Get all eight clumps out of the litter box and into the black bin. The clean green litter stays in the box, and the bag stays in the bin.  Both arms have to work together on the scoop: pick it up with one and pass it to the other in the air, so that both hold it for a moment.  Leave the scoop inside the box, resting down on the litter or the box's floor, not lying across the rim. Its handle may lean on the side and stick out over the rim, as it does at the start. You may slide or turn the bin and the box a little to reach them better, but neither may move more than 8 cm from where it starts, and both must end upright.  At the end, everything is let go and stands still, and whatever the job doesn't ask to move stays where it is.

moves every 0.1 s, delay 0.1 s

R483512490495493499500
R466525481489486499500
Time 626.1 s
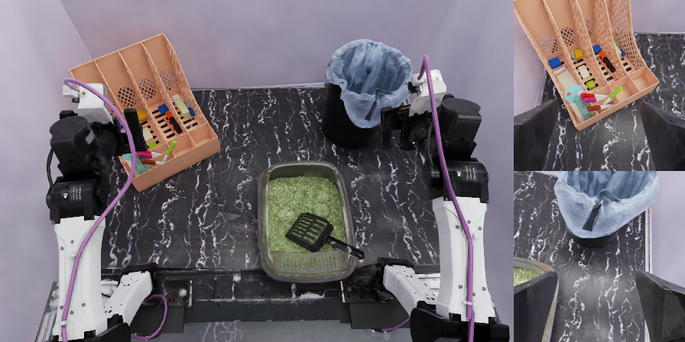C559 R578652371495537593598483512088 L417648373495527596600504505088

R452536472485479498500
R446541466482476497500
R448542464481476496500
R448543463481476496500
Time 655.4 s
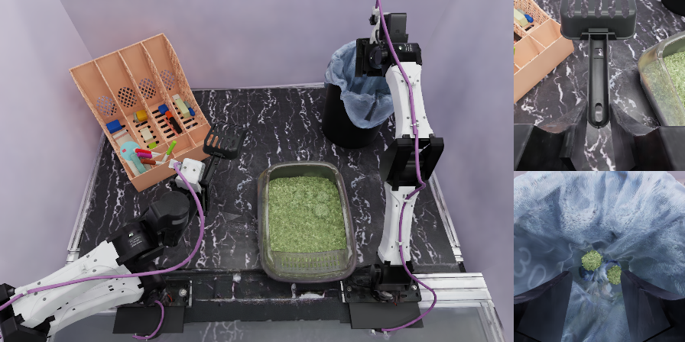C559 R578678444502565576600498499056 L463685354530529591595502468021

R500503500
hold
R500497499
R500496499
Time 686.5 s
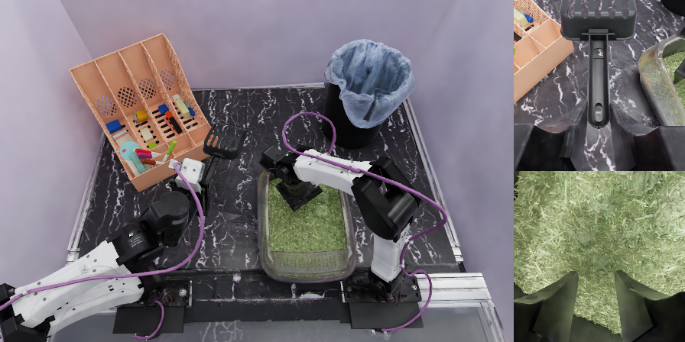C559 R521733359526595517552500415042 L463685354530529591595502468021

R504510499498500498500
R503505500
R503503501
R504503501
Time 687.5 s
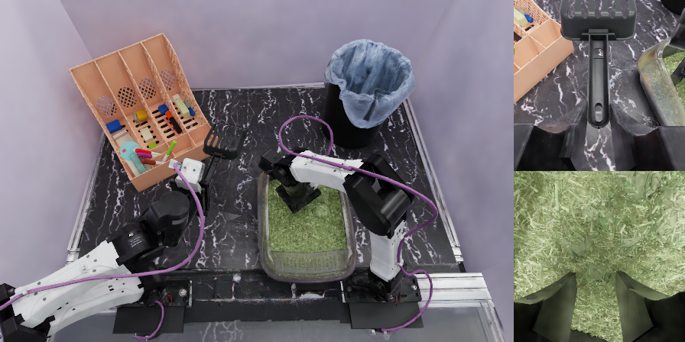C559 R522735359527595515553499415042 L463685354530529591595502468021

R503501500
hold
hold
R501500500500500500460
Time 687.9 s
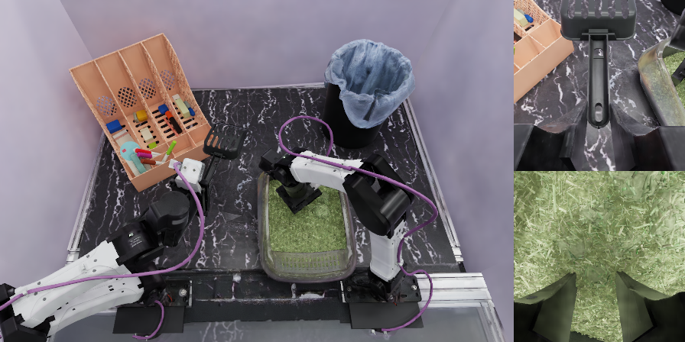C559 R522735359527595515553498415042 L463685354530529591595502468021

R501500500500500500460
R500500500500500500469
R500500501500500500474
R500500501500500500474
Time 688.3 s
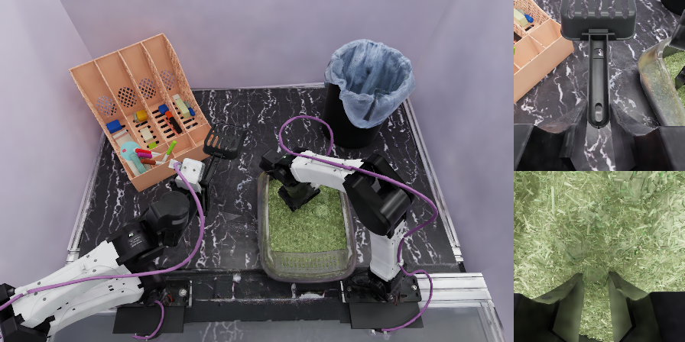C559 R522735359528595515553498415027 L463685354530529591595502468021

R500500501500500500474
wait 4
R498494502502500502490
R497488503503500503490
R494473506507500507490
R491458508511500511490
R491433507511500511490
R491415505509499509490
R496407504507498505490
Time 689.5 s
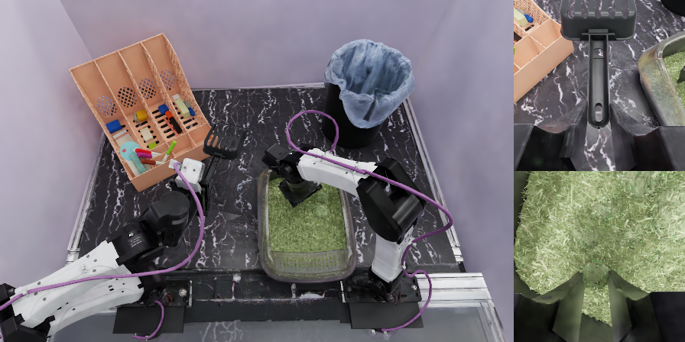C559 R521723361520595523552509415027 L463685354530529591595502468021

R500405504506496502490
R515413508509489495490
R526420513512482490490
R535426523518475485490
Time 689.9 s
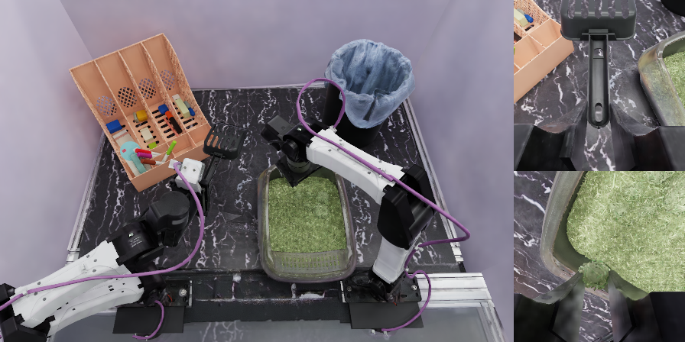C559 R519699367516593532557517420027 L463685354530529591595502468021

R539428531522470482490
R539428536526466481490
R537425541529464482490
R533422545531463483490
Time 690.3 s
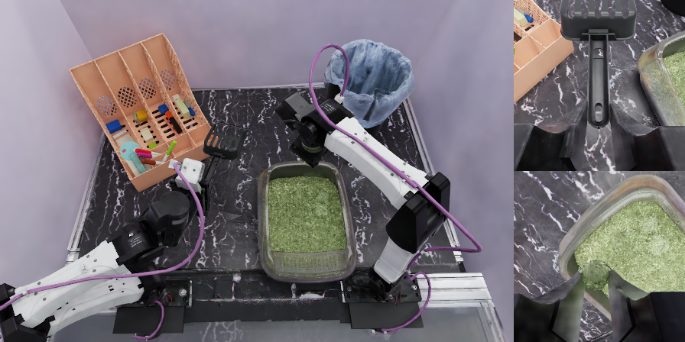C559 R532685375519584550579517442027 L463685354530529591595502468021

R529419549533462484490
R527420550533462483490
R524422551533462483490
R522427552530463485490
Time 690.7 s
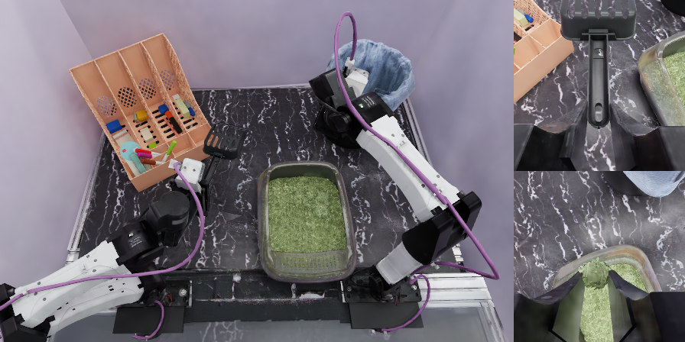C559 R544668389512567573595513472027 L463685354530529591595502468021

R520431553529465486490
R520437556526469489490
R519438559526473491490
R521447566522480494490
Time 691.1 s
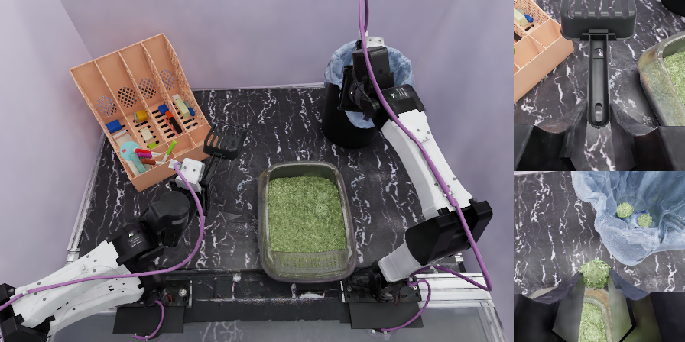C559 R558657403502555584600503496027 L463685354530529591595502468021

R525459570518486495490
R529471572513493497490
R532478573510498499490
R527491563506500500490
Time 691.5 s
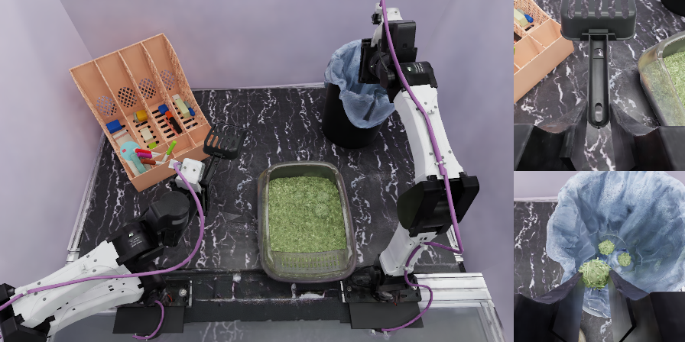C559 R572656425502550587600497499027 L463685354530529591595502468021

R520503552502500500490
R509523534495499501490
R500534524491497501490
R495535516490496502490
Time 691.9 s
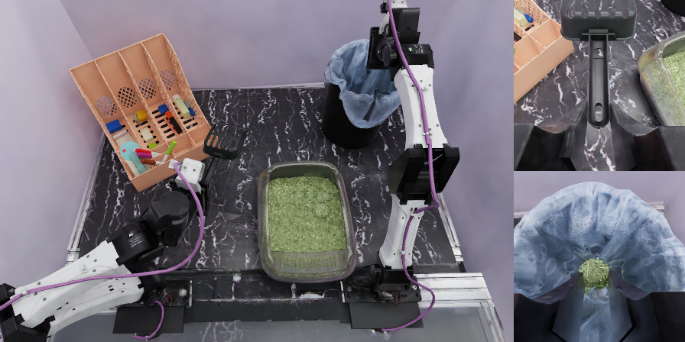C559 R580667440506557582600496495027 L463685354530529591595502468021

R493532513491496502490
R493518510495496502490
R493507508498497502490
R492492506502497502515
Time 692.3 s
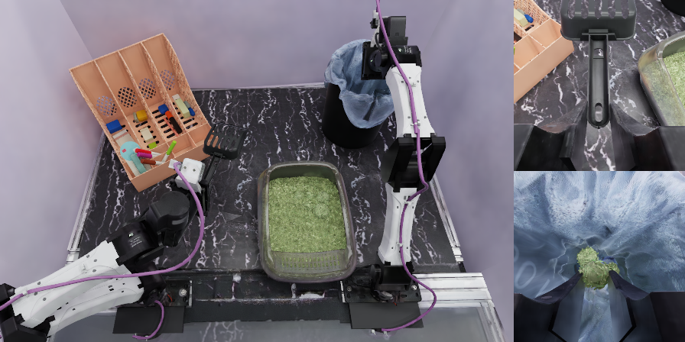C559 R580683442506569572600496496027 L463685354530529591595502468021

R492482506505497502515
R492478505507497502514
R492477505507497502500
R492478506507497502500
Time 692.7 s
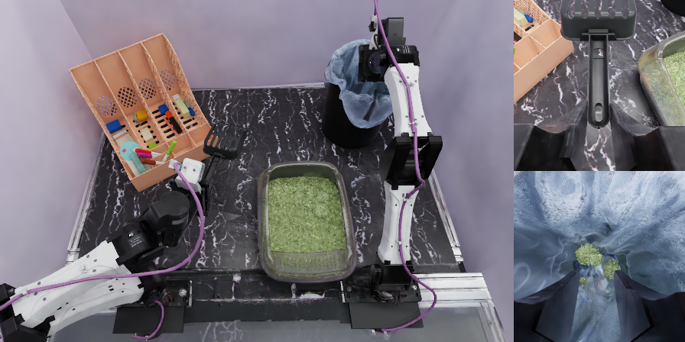C559 R580684442506570571600496496040 L463685354530529591595502468021

R492478506507497502500
R492480506507497501500
R494487504505497501500
R495493503503498500500
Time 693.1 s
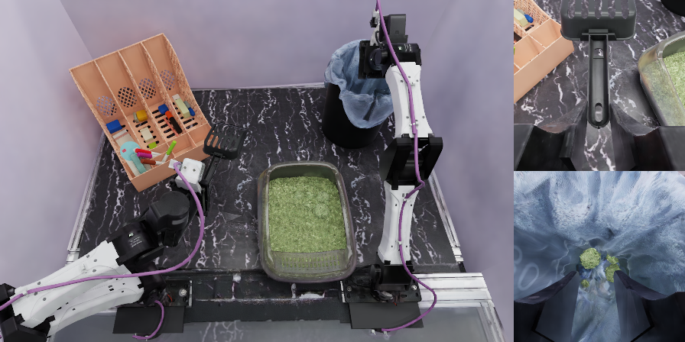C559 R580681443504568574600497497040 L463685354530529591595502468021

R496494503503499500500
R497494502
R499495501
R500496500
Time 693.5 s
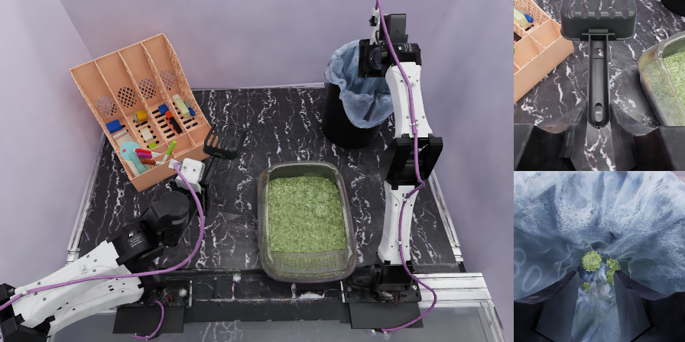C559 R579680444503566575600498498040 L463685354530529591595502468021

R500497498
R500499497
R500499497
R501497497
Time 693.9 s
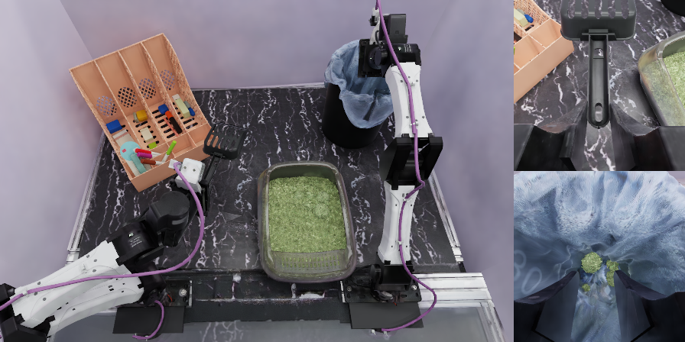C559 R579681444503566575600498498040 L463685354530529591595502468021

R501494498
R500493499
R500496499
hold
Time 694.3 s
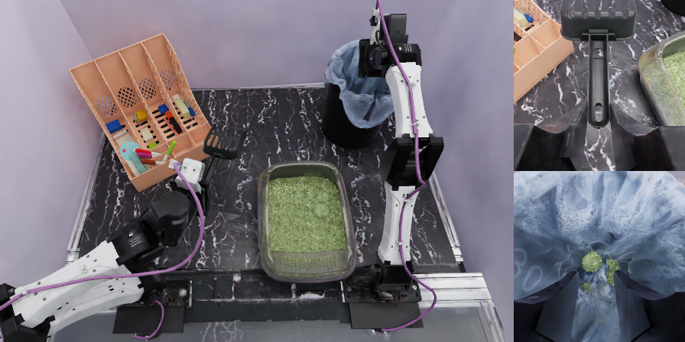C559 R579679444503566575600498498040 L463685354530529591595502468021

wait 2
R499475494506500500500
R497450488513500500500
R494430481519499500500
R491415479524499500500
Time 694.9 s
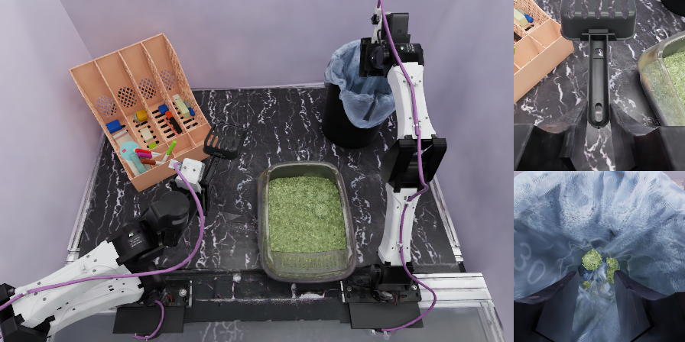C559 R579672440503562579600498498040 L463685354530529591595502468021

R480424473522497501500
R469443467518494501500
R454473455510490501500
R445490448505488501500
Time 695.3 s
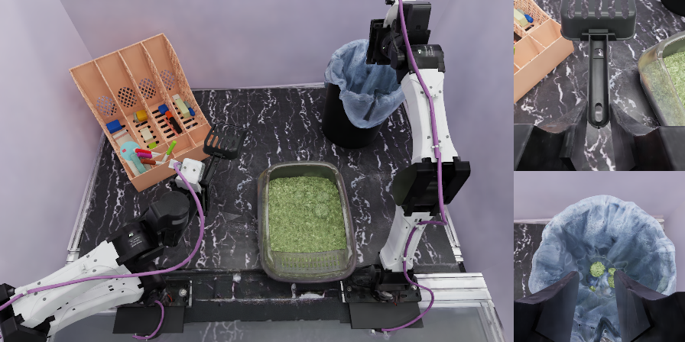C559 R574649429500544590600497501040 L463685354530529591595502468021

R443501445503485500500
R444505446503482499500
R448520449501478498500
R451533453500474496500
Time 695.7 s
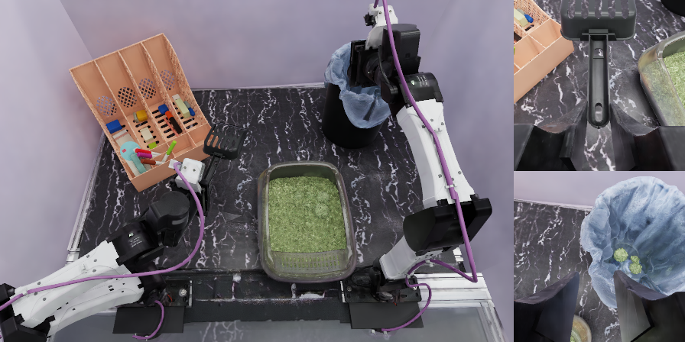C559 R555647406484540590598497519040 L463685354530529591595502468021

R452551458498468493500
R452562461497463491500
R451570462496458490500
R451573462496455490500
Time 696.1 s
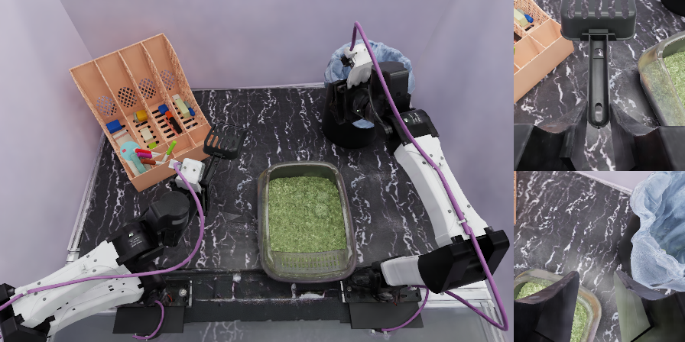C559 R544663390461546580587492548040 L463685354530529591595502468021

R450575460497453490500
R451575457497452490500
R455575459498455491500
R460574463498459493500
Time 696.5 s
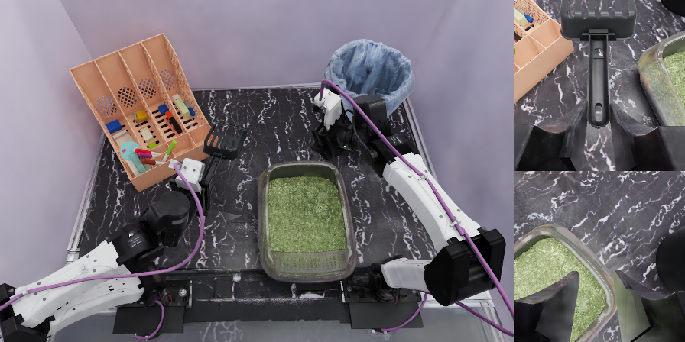C559 R532685377437556555559488580040 L463685354530529591595502468021

R470577474499469495500
R477580483499477497500
R485576492499486499500
R489567498500491500500
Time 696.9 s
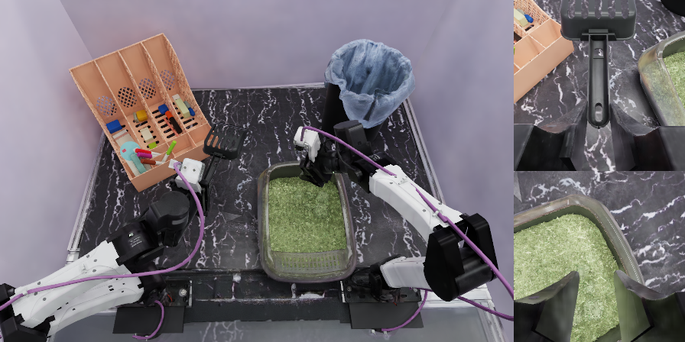C559 R526708369430561537538488592040 L463685354530529591595502468021

R490548502501494502500
R490536503502495502500
R490523502501495503500
R492516499499496502500
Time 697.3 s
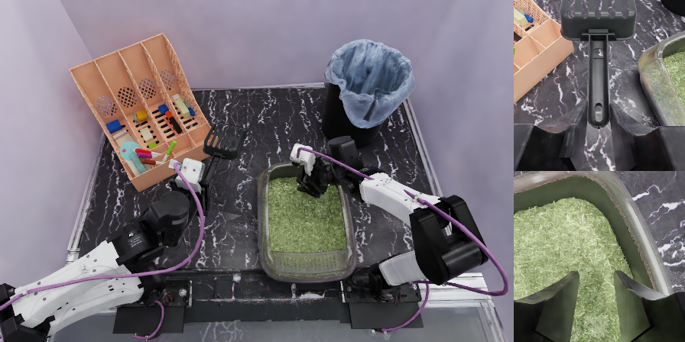C559 R526718371429559538536485592040 L463685354530529591595502468021

R493514496497496501500
R495514494496496500500
R496516492495496500500
R496517492494496500500
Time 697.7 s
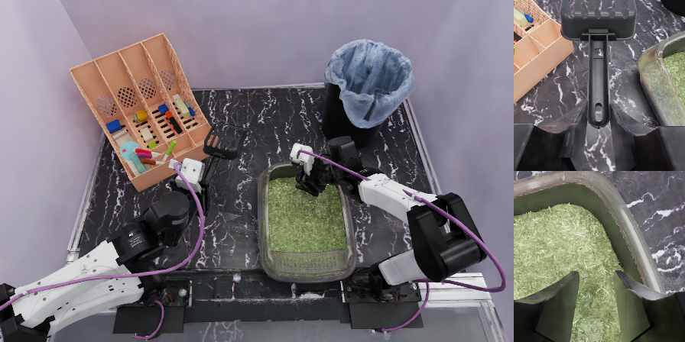C559 R525718372428557539536483592040 L463685354530529591595502468021

R497515492495497500500
R498511493496498500500
R498504495
hold
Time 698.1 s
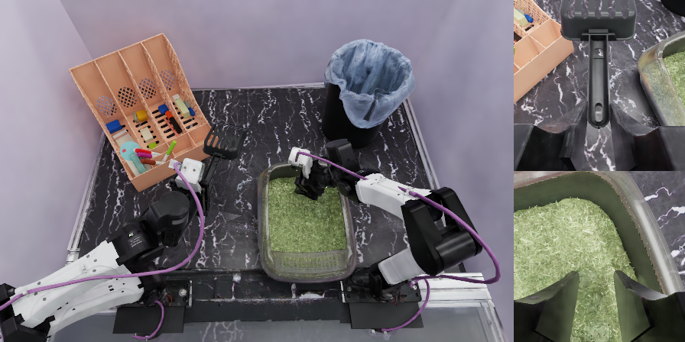C559 R524722370427559534533487594040 L463685354530529591595502468021

hold
hold
hold
R500513499496501498500
R500525496492501496500
